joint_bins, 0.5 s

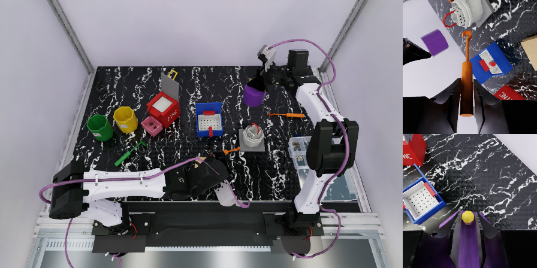R joints 2 108 90 -17 -48 -26, 493 -172 211, 52 76 -38, 82 -57 0, 15. L joints -79 81 57 -17 -26 81, 183 -45 191, 56 -58 -59, -25 56 -79, 16. Camera -176 11 952, 51 1 -86, 0 -100 -1

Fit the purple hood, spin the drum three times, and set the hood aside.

129 154 129 154 134 131 0 128 128 128 128 128 128 0
